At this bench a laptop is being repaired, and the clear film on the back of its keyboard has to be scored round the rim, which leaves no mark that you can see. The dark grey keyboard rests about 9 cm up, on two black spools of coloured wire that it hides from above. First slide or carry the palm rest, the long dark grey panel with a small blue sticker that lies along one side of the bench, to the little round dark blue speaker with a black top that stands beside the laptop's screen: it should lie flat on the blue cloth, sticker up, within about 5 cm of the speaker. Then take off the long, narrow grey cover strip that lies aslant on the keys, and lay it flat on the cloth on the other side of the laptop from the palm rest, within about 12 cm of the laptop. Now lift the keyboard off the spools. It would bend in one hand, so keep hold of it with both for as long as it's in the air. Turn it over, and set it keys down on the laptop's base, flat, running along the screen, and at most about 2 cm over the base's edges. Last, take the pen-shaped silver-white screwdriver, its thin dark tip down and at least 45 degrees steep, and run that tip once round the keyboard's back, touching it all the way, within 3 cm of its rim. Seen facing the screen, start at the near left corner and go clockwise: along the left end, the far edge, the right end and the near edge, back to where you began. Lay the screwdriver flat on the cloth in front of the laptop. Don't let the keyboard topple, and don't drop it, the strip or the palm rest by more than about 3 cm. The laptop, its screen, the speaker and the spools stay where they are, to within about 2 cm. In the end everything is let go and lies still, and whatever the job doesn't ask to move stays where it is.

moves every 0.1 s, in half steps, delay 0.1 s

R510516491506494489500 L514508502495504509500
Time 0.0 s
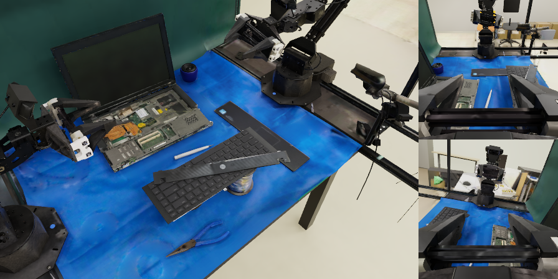C547 R513610432425496434436483575063 L444614377577502563563500423062

R519534480514488477500 L530514502489506519500
R527546471518484468500 L547516503487510528500
R531544466520484467500 L554512504487512531500
R535544464521484465494 L559512505486512533500
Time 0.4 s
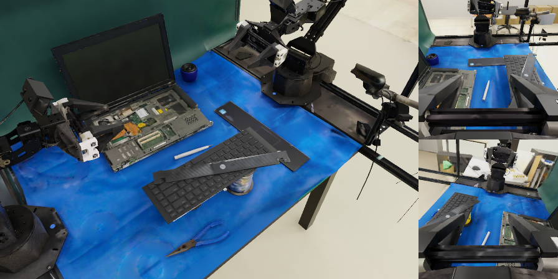C547 R517618428430513430428486568063 L449618377579516560560502420062

R536544463521486463494 L559510505485512534500
R539546462522490461488 L558508502486512533500
R540546461524492465491 L558508502486512533500
R540546461526492472488 L560508503486510533500
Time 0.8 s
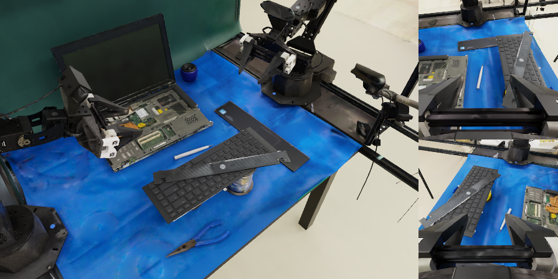C547 R525629421445541428420499561050 L460623378576542550553505415062

R540544461526492475492 L558510502486510533500
R539544462523496475488 L557512500486512533500
R541542464522500477492 L557510500487512531500
R543542463521502478488 L558510499487510531500
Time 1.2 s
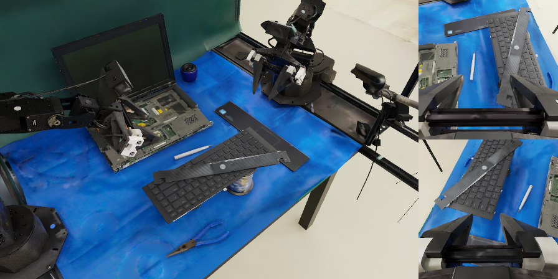C547 R533639415456561434419504558035 L469628378567563540546507412062

R545540462521502481492 L558510499487510531500
R545540462520502483488 L558512499487510531500
R543540461520504483491 L558510499487510531500
R545538462518506484488 L560506500487510531500
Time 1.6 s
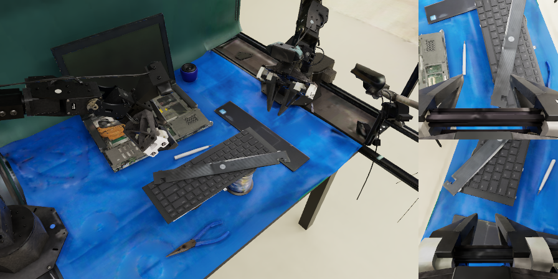C547 R541648410464574443420507560022 L477633378555577531540508409062

R546534460517508486492 L561506499487510531500
R549532457517508488491 L562502500487510531500
R550530456517510488494 L562500500487510531500
R549530457517510488491 L562498500487510531500
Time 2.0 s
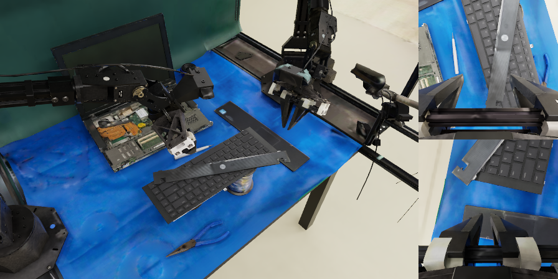C547 R551657403470585457425506566005 L489638378535592519533507406062

R550532458515512489500 L564496498489512529500
R550534461513512490500 L562498497489512529500
R549532463513510490500 L558500496487512528500
R531518472508506494500 L539490496492508516500
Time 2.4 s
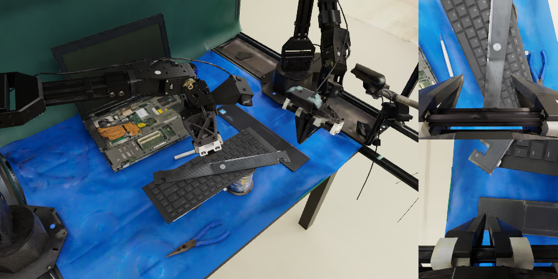C547 R561665397473591469429504571000 L499643378515599508526504403062

R525516476505506497500 L529490496493506512500
R522516479504508498500 L527490496495506509500
R524518481504506498500 L526494493497508510500
R520512483503504497500 L522488495496506507500
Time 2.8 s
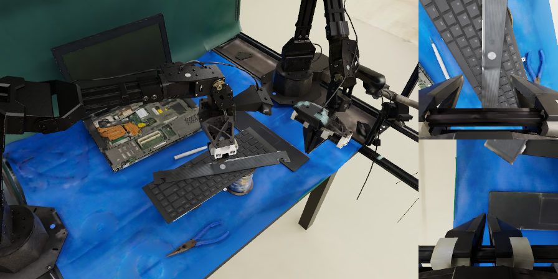C547 R566670394474593475432501574000 L504647378504600503523502403062

R512508486 L515486494
R506506489498504499500 L510482498501504498500
R505504488 L508482499
R505502488 L508480499501504496500
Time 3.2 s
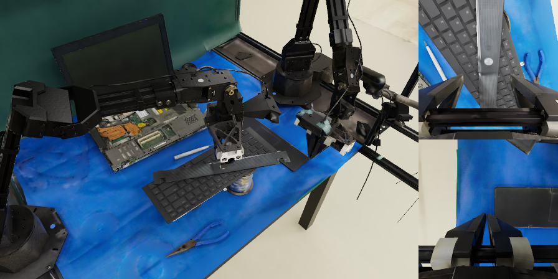C547 R567673393475594477433501575000 L505650377500600501521501402062

R503502490498502499500 L507480498
R503502490 L507480498
R503498490 L507476498501502496500
R501494490 L506474499
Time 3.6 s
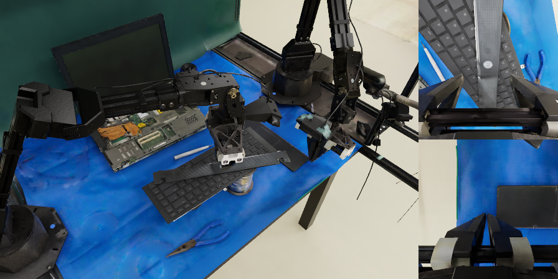C547 R568676393476595479434500575000 L506652377499600500520500402062

R501488490 L506470499502502494500
R498488490 L506466499504502493500
R499488492 L506468499504502493500
R499486492 L506468499504502493500
R499488494 L504468498504502493500
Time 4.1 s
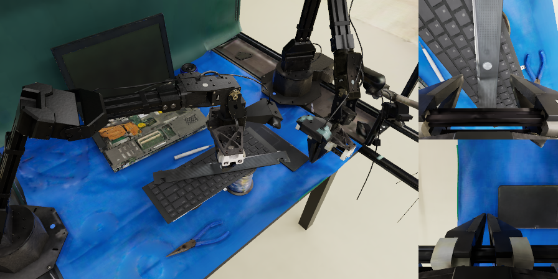C547 R569676393476595478434500575000 L506653377498600500520500402062

R498490496 L503470500502500494500
R498490496 L502476501
R498494499 L500486500
R498496499 L499494502
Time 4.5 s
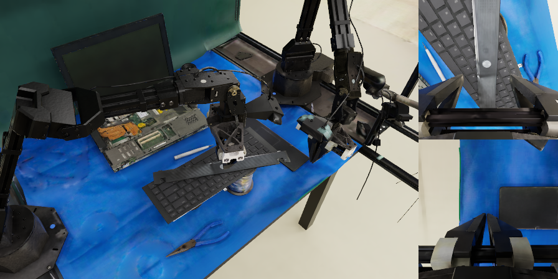C547 R568675392476594477434501575000 L506650377500600501520501402062

hold
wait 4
R500506500
R498512499
R497512500
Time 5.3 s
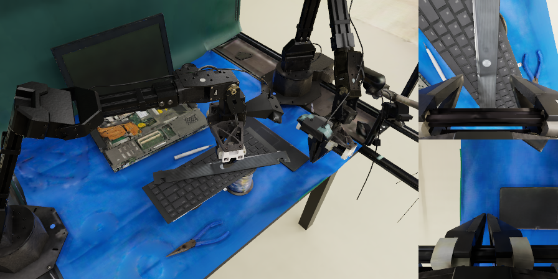C547 R569675391476594476434502575000 L506649377501600501520501402062

R497520503
R496526505
R496526505
R495526506
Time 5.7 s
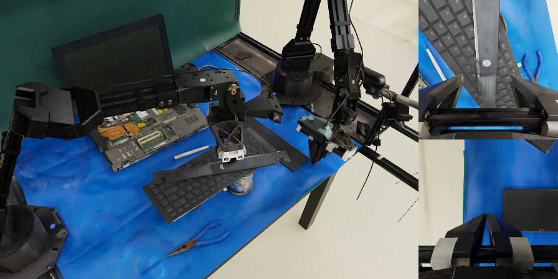C547 R569676390476594475434503575000 L506649377501600501520501402062

R494528508
R494528511
R493528512
R493530512
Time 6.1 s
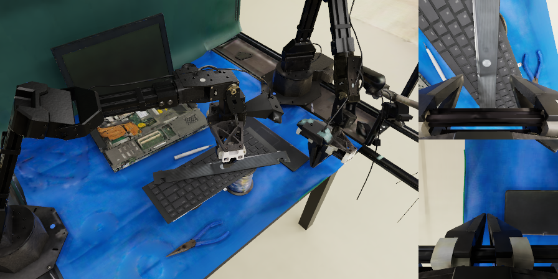C547 R569678390476594474434504575000 L506649377501600501520501402062

R493528512
R494530513506500502500
R494532513506502502500
R495528512
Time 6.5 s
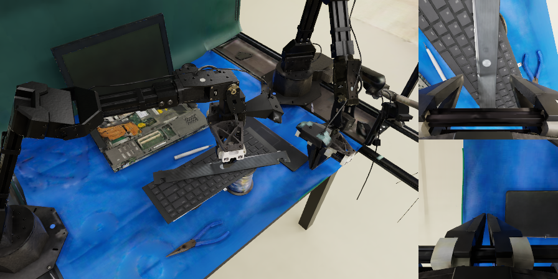C547 R569681390476594475434503575000 L506649377501600501520501402062

R494528513
R497530513
R496530515
R496528515
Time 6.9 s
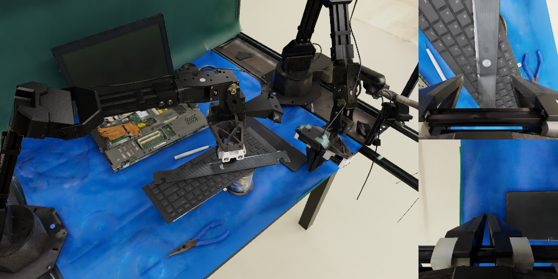C547 R568683389475593474435504575000 L506649377501600501520501402062

R500500500500500500500
R500500500
hold
hold
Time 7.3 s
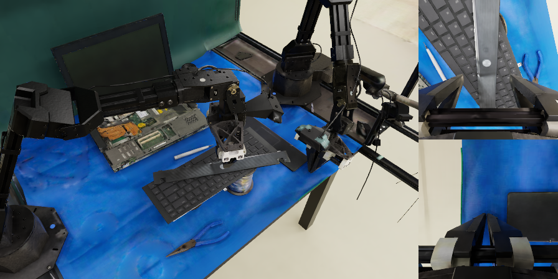C547 R569683389476593474435504576000 L506649377501600501520501402062

R487506515
R476508529
R456506549
R443506565
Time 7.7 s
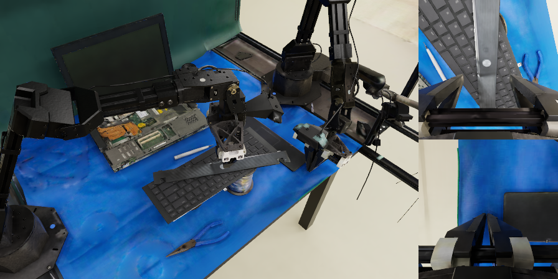C547 R566683392476593473434505575000 L506649377501600501520501402062

R458508551
R458510554
R454510561
R462508549
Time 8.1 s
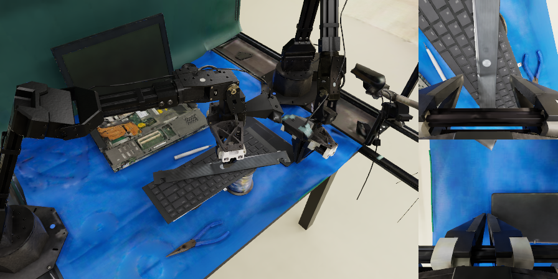C547 R559683399476593473434505575000 L506649377501600501520501402062

R458508554
R454510561
R462510552
R461512556
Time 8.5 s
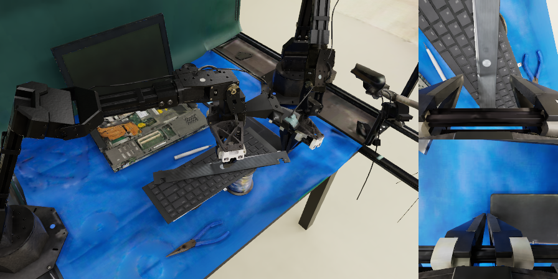C547 R552682406475593473434505575000 L506649377501600501520501402062

R459512562
R465510552
R461512556
R460512560
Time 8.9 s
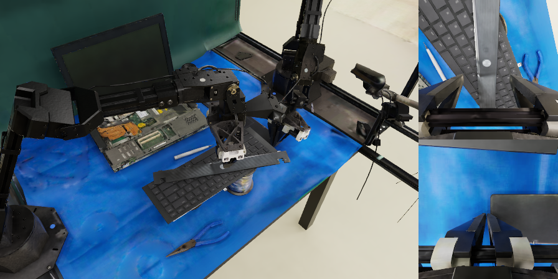C547 R545682414475593472434505575000 L506649377501600501520501402062

R468512551
R473512548
R477512546
R482512537
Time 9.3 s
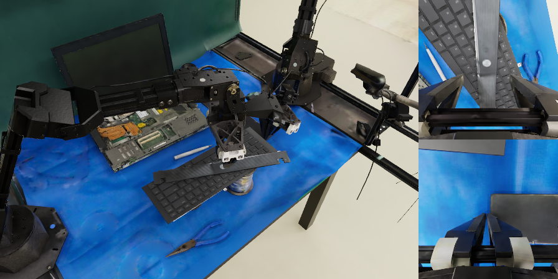C547 R539682420475593472434504575000 L506649377501600501520501402062

R495478522
R511442506
R511450499
R510478498
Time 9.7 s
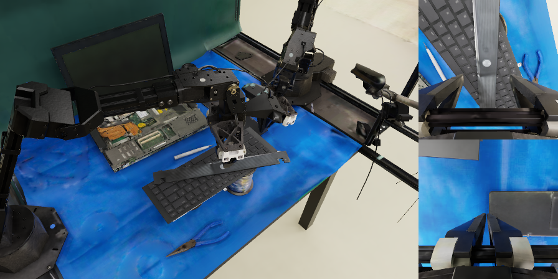C547 R537676423474593473435504576000 L506649377501600501520501402062

R504502501
R504506501
R503506500
R503506500
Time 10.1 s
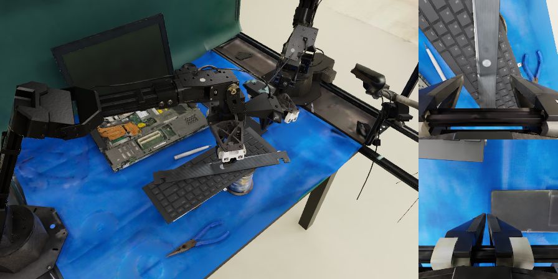C547 R538674423475593473435504576000 L506649377501600501520501402062

R502506501
hold
hold
hold
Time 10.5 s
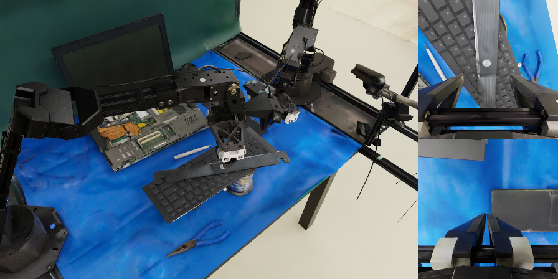C547 R538675423475593474435504576000 L506649377501600501520501402062

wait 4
L502506501
L500512500
L500514500
L500514500
L500516500
L500514500
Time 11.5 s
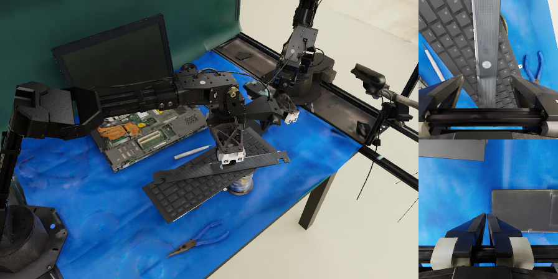C547 R538675423475593474435504576000 L506651377501600501520501402062

L500514500
L500516500
L500516500
L500516500
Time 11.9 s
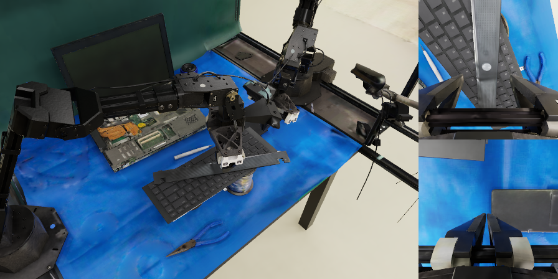C547 R538675423475593474435504576000 L506653377501600501520501402062

L500518500
L500516500
L500518500
L500520500
